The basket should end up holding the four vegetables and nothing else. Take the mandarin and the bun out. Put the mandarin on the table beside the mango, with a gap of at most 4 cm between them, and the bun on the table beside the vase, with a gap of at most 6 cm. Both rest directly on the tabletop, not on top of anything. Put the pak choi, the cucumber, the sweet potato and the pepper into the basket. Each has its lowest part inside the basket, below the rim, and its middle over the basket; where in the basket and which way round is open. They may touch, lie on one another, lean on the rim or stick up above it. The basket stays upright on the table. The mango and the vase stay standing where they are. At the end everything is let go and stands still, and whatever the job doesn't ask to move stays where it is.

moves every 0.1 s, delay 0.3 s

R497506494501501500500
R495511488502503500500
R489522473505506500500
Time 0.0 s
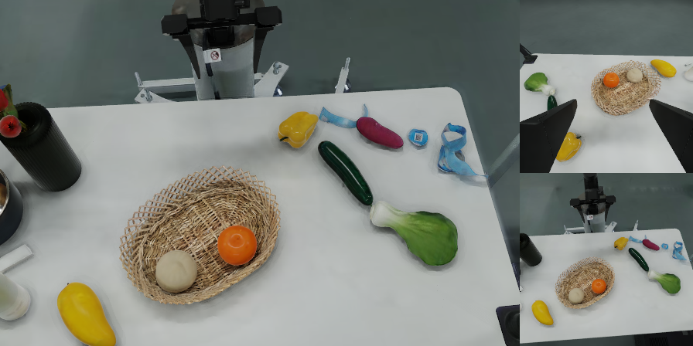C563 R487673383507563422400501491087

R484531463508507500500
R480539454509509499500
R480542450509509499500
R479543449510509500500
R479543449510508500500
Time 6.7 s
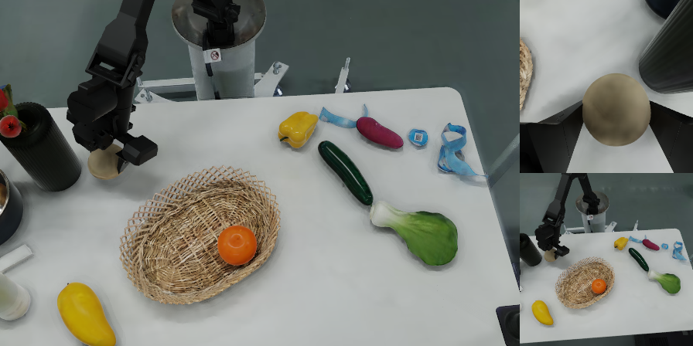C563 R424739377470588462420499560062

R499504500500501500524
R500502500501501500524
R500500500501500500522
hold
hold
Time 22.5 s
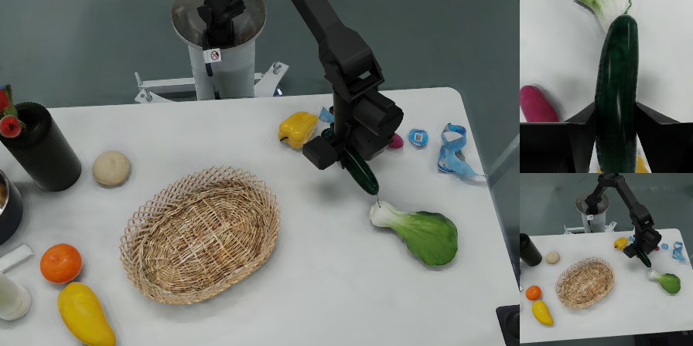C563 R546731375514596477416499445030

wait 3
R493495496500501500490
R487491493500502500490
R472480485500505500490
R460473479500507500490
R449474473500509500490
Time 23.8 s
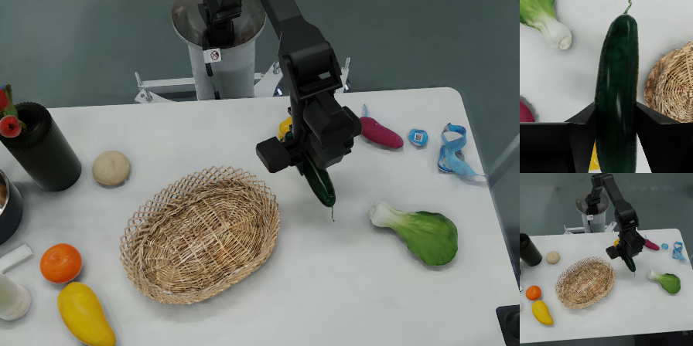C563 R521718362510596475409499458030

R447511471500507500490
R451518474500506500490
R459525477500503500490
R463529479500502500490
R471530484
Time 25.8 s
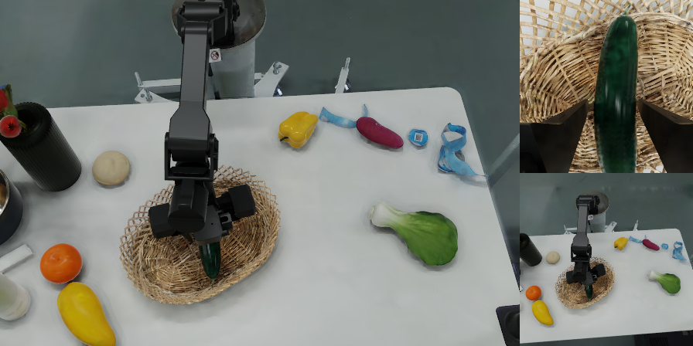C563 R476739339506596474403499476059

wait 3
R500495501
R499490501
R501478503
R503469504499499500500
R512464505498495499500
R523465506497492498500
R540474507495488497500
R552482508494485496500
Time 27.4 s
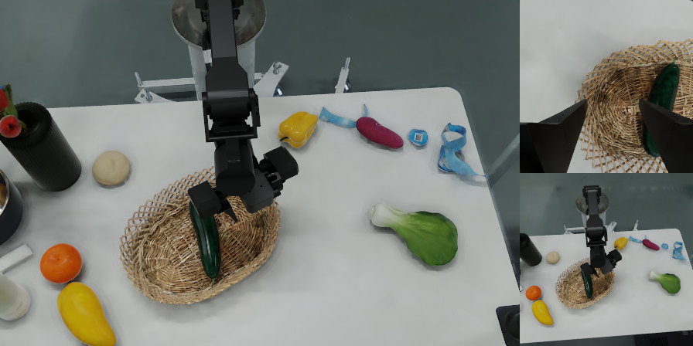C563 R500721344518593468412501453065

R565503509493481495506
R565506509494481494509
R565509510495481494500
R558511509495483495500
R552511507495486496500
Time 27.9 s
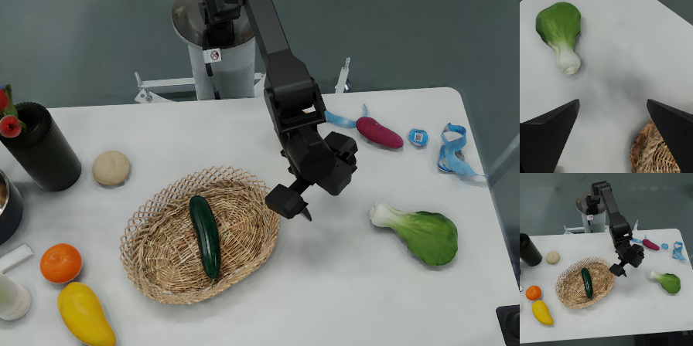C563 R533722348537587467433501426081

R537506505496490496500
R524505503497493498500
R510502501499497499500
R503500500
hold
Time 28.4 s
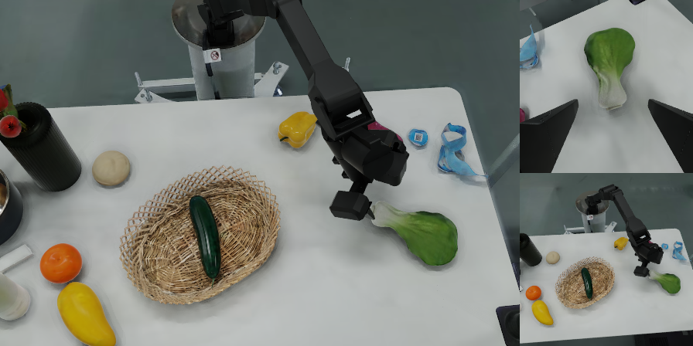C563 R559727351551581472453499411084

hold
hold
hold
hold
hold
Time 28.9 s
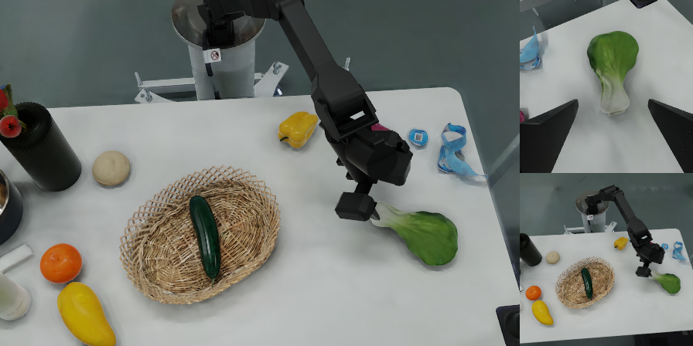C563 R560727351552581472454499411084

hold
R505507498
R508513494
R515523491
R520529489
R520529489
R518526491
R512517494
R507512496
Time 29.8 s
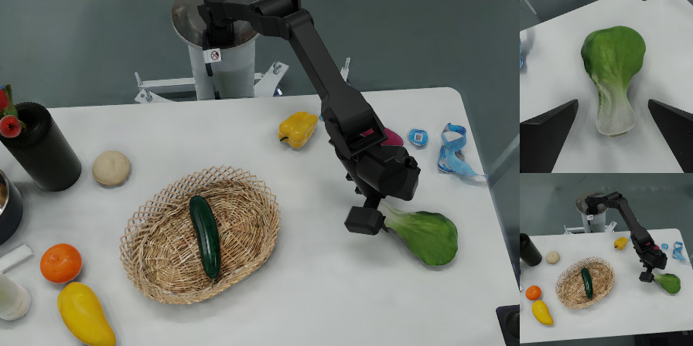C563 R567739347552581473454499411084

R503505498500501500460
R501500500499501500460
R500499500500500500460
R500500500500500500460
R501498500499500500460
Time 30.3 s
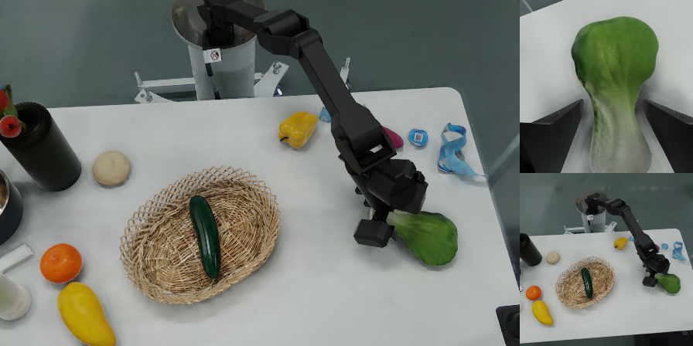C563 R570744345551581472454499411060

R500501500500500500460
R501500500500500500460
R500499500500500500460
R499494500
R500488500
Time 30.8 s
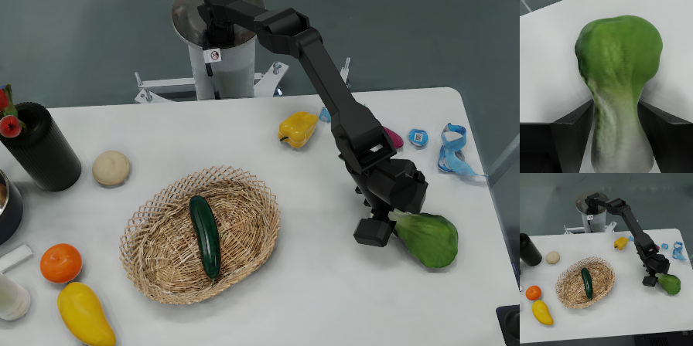C563 R570744345551581472453499412044

R500474500498500498490
R500464500496500498490
R501467501496500498490
R500475500497500498490
R500489500
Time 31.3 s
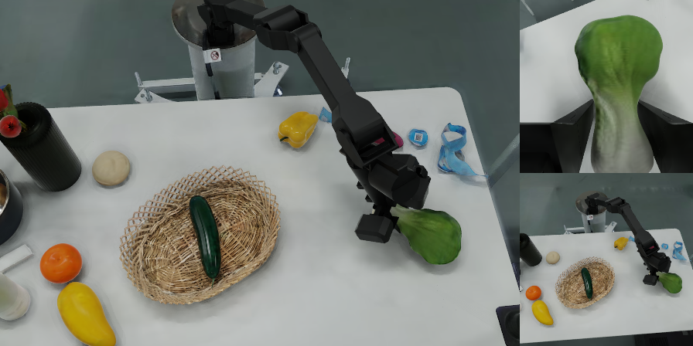C563 R570735345553580470454497411043

R500496500
hold
hold
hold
R492499500501501500490
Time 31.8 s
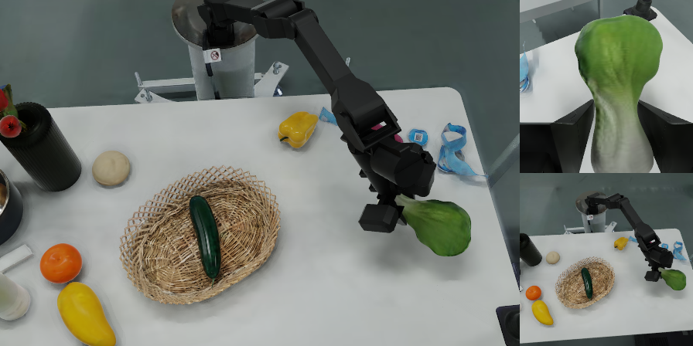C563 R570729345554578468453496412043

R484497499501503500490
R465493498501507501490
R452490497501509501490
R440487495501512500490
R434486495501513500490
R431487495501514500490
R431490496501515501490
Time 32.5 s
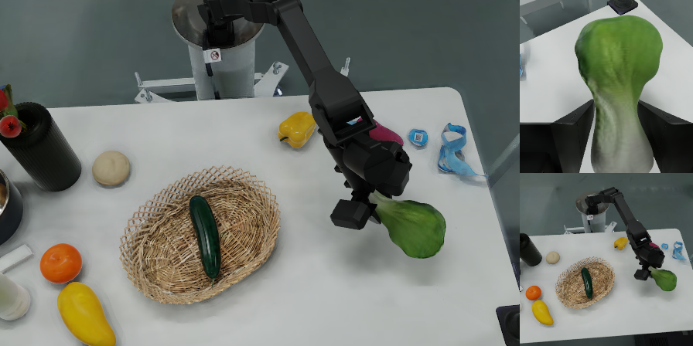C563 R552725344549579463443497418043

R431494496501515501490
R430498496501516500490
R430499495501516500490
R430500495501516500490
R429499495501516500490
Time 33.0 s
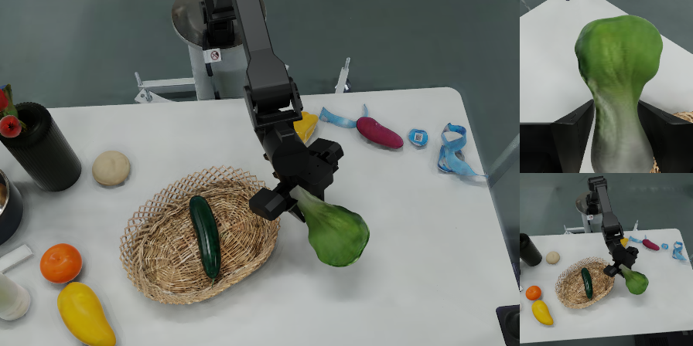C563 R517720342538580453424498435043

R430500496501516500490
R431501496501516500490
R432501496501516500490
R440508496501514500490
R446514497501512500490
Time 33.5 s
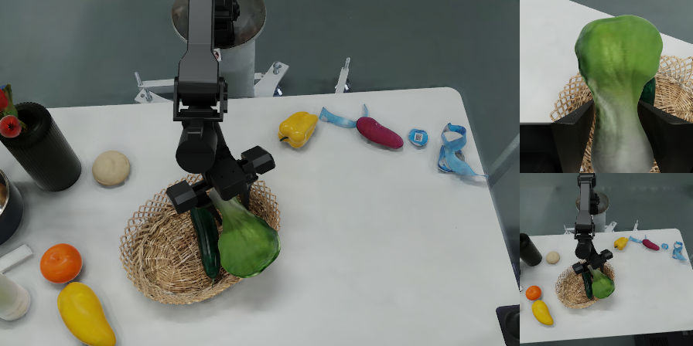C563 R482720341523581446409499459043

R464521498501508500490
R478525499501506500490
R491522499
R496520500
R499513500
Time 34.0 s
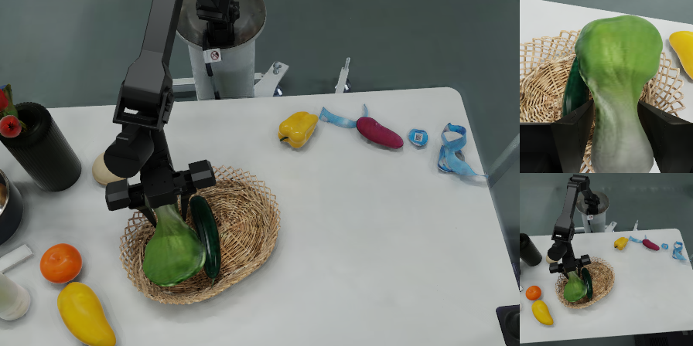C563 R459727339513581443403499476043

R500510500
R500504500501500499529
R500502500501500499529
R499500500500500500528
R499500500499500500508
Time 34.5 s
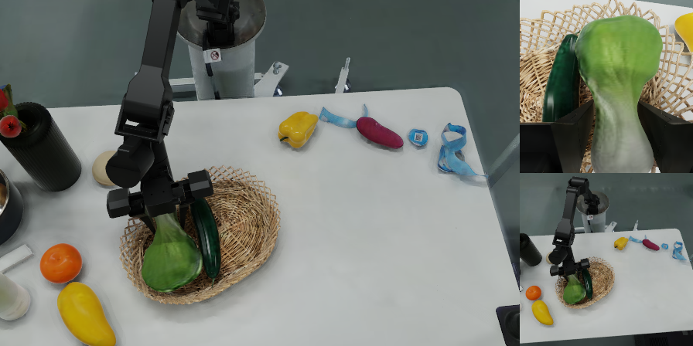C563 R458733339513582444403499477044

hold
hold
hold
hold
hold
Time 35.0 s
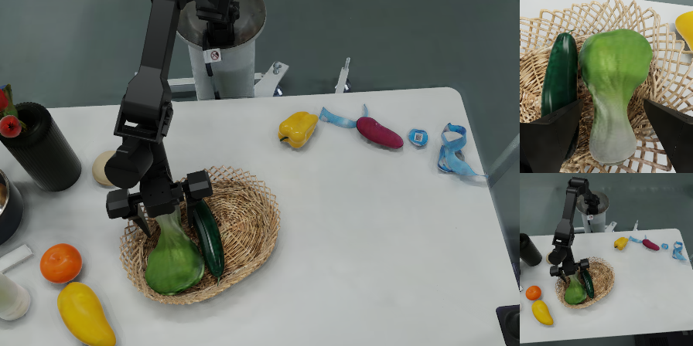C563 R458734340513582444403500477072

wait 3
R500495500
R501490500
R503477501
R504467503501500500500
R515464510503499500500
R525466516505498500500
R542479524507495500500
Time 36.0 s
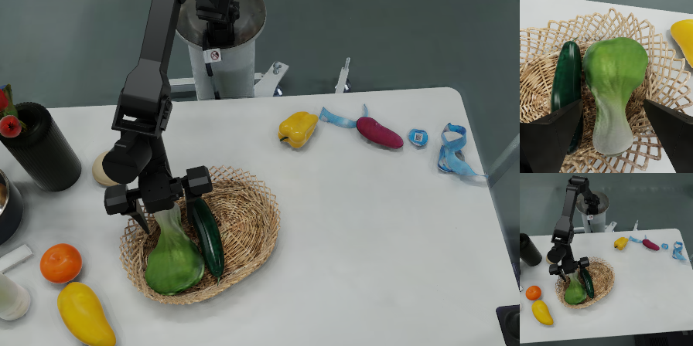C563 R459727340513582444403500477072

R550488530508494500500
R558497534509492501500
R559499536509492501500
R560502536509491502500
R560501537509489502500
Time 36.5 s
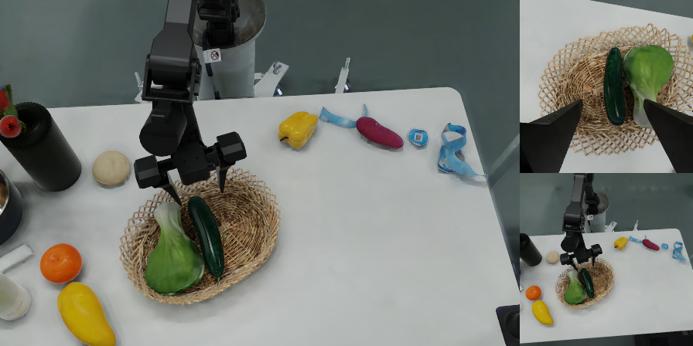C563 R480715352518588455405503468072

R559501537508488503500
R559501536508488504500
R559502535507487505500
R559503535507486505500
R558507535506486506500
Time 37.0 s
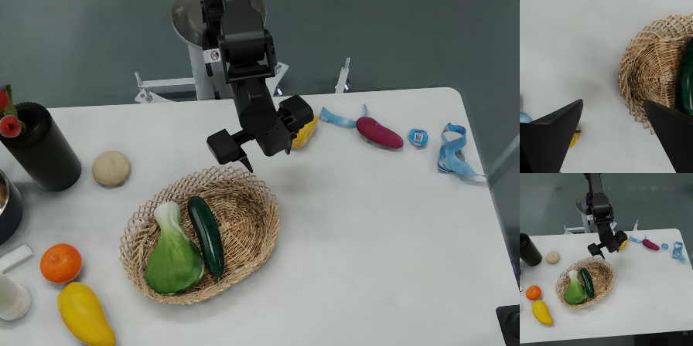C563 R508715368521593471412505453072

R557511535506486507500
R558513534505486507500
R557516534504487507500
R552515531503488507500
R548513529503489507500
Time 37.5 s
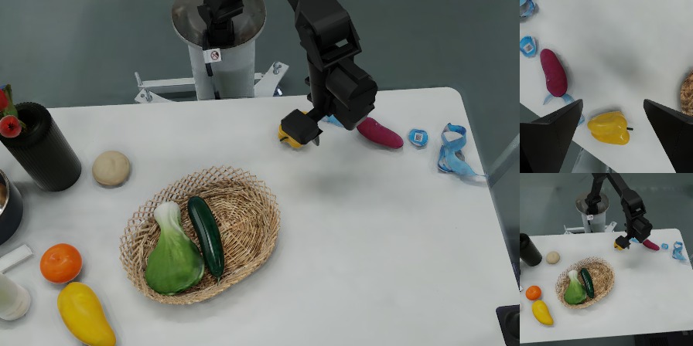C563 R541719387515598487428502431072

R534509521502492505500
R522506513500495503500
R508503504
R503501501
hold
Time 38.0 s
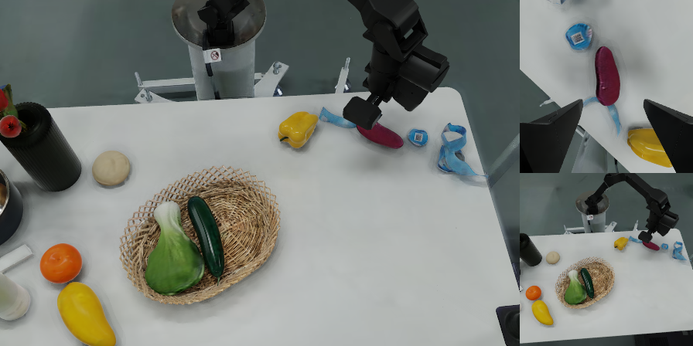C563 R562725399508599493440499420072

hold
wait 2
R501507499
R501515498
R502528497
R502535495
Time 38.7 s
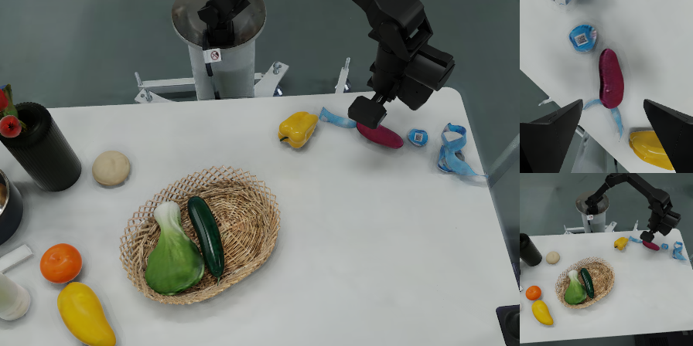C563 R562725400507599493440499420072

R502534497
R502529498
R501520498
R501514499
R500506499501500501460
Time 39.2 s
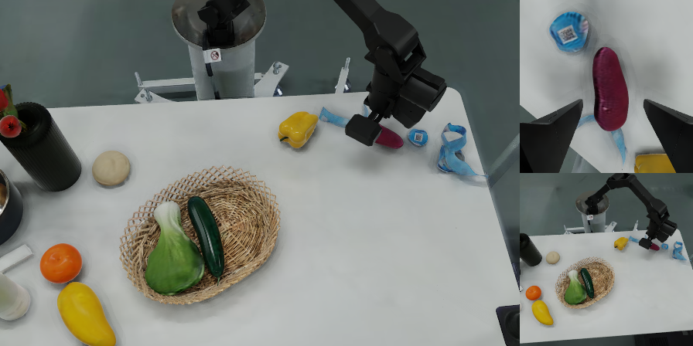C563 R563740398507599493440499420072

R500502500501500501460
R501500501500500500460
R501500500499500499464
R500501501500500500467
R500500499500500500468
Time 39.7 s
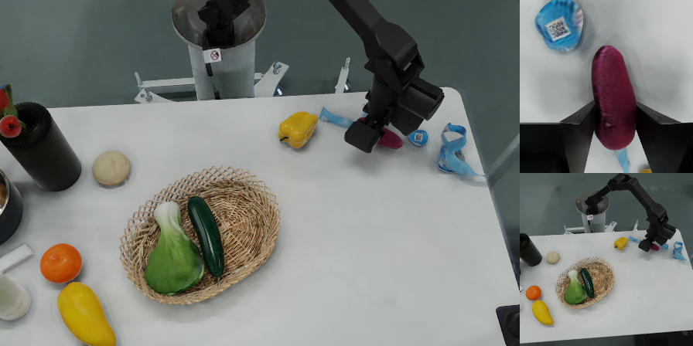C563 R563744398506600494440499420033

R500500500500500500468
R500494500
R500489501
R500474500
R500464499
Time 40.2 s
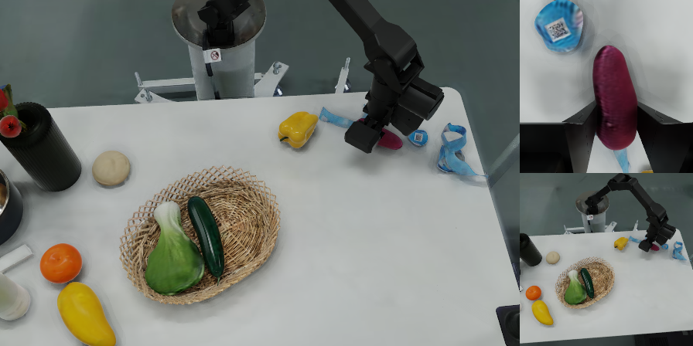C563 R563744398507600494440499420033

R500466499
R499476500
R500489500
R500496500
hold
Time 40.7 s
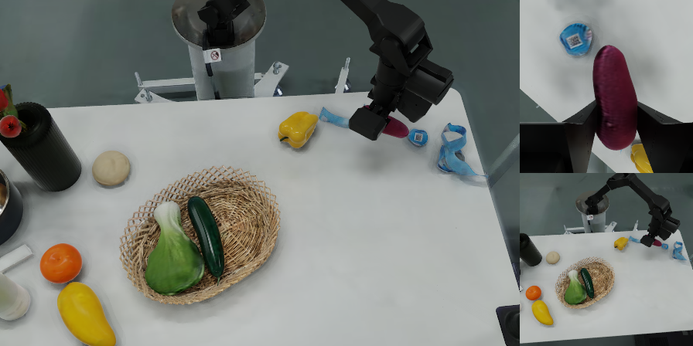C563 R564730398507600494440499420033

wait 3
R493497496500499500490
R486494492
R470486483499498501490
R459481479500497501490
R448478472500496501490
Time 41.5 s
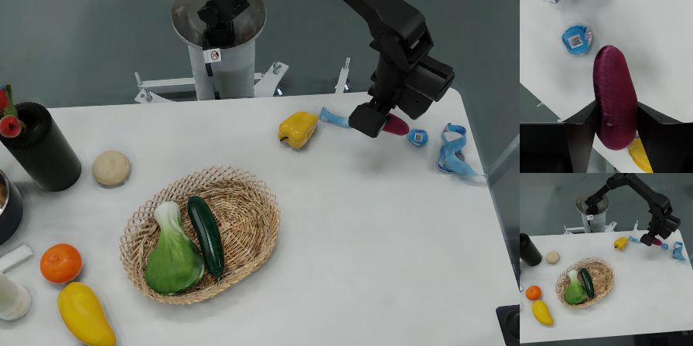C563 R561728396507600494440499420033

R444478469500497502490
R442482468500497502490
R440487468
R439494467500498501490
R439497466
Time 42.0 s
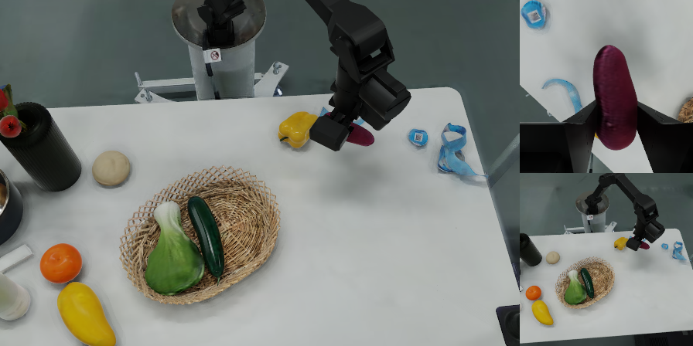C563 R539719384505600494444498417033

R439499466501498501490
R439499466501498501490
R444504468499496500490
R447509471498494500490
R461521478500491500490
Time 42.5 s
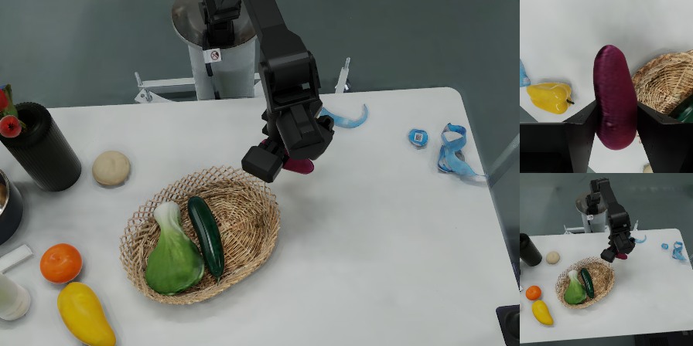C563 R504716366503600495447498415033

R470530483502489501490
R484535490502489501490
R491534494501491500490
R496527497500495500490
R498521499
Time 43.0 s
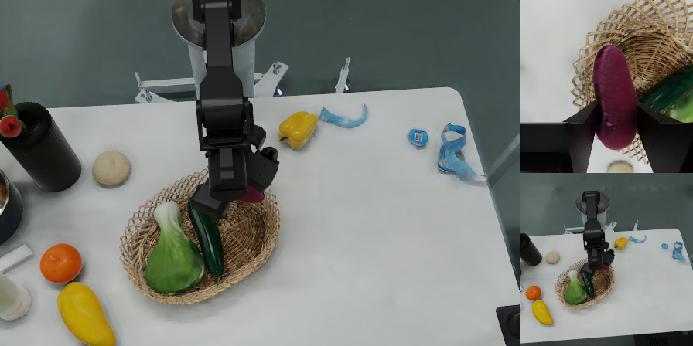C563 R485728356503600497461498408033

R500513500
R500507499
R500503499500500500529
R500501499500500500529
R500500500500500500527
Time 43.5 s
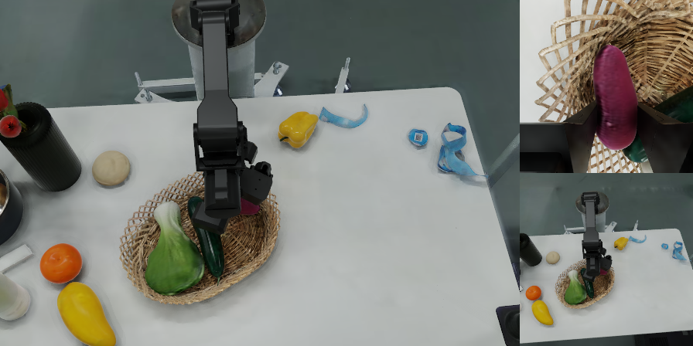C563 R485737355503600497465498406033

R500500500500500500506
hold
hold
hold
hold
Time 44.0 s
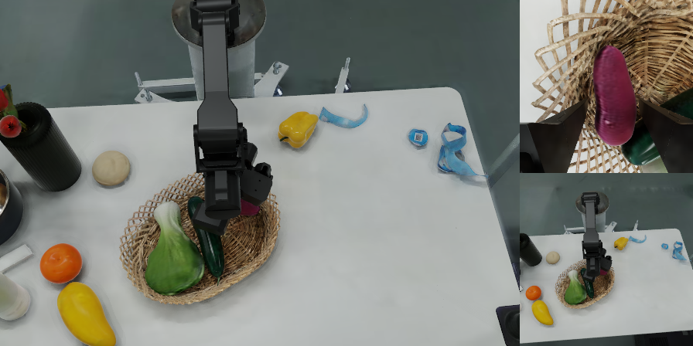C563 R485738355503600497465498406061

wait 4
R500495501
R500490501
R500479501500502500500
R501472502500503500500
R506471508500509501500
R509473512500515502500
R514480518499522502500
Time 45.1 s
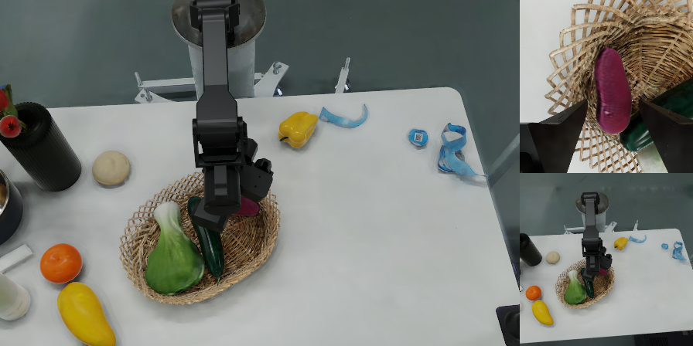C563 R485730355503600496463498407061

R516486522499527502500
R518490524499529502500
R518492525498529503500
R519496526498528503507
R520497525497528502507
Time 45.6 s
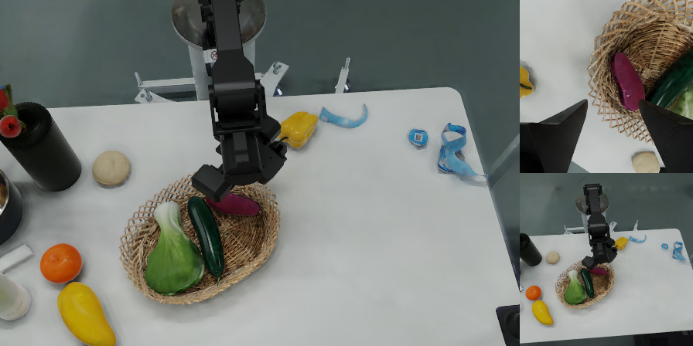C563 R491721363499600495435496424061

R520499525496527501509
R519500526495528501500
R519501526495527501507
R520501526495526501505
R520501526494525500507
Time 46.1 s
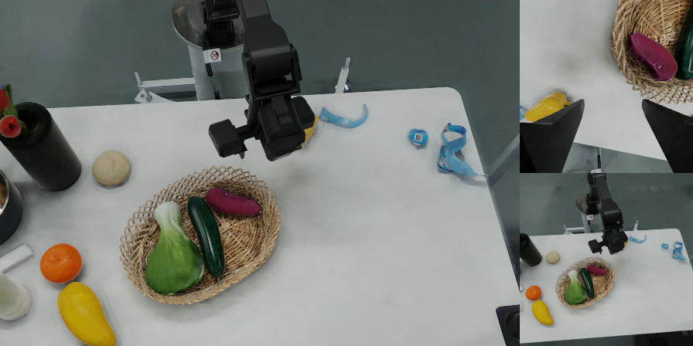C563 R502719378491599492406489468071

R519501526494525500500
R519503525493525499508
R519506525493525498505
R519510525493525498500
R518511524492524497500
